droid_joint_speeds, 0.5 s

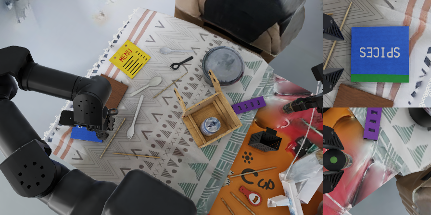R joints -97 -39 110 -58 -47 48 58, 611 -335 111, 8 14 -99, 81 -59 -1, 41. L joints -85 72 -100 -144 -60 -82 -48, 178 276 52, -1 0 -100, 93 36 -1, 55. Camera 164 18 1035, 19 11 -98, 49 -87 0

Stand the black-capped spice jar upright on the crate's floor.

[-0.03, -0.02, -0.09, -0.04, 0.12, 0.08, 0.10, 1.00, 0.00, 0.00, 0.00, 0.00, 0.00, 0.00, 0.00, 0.48]
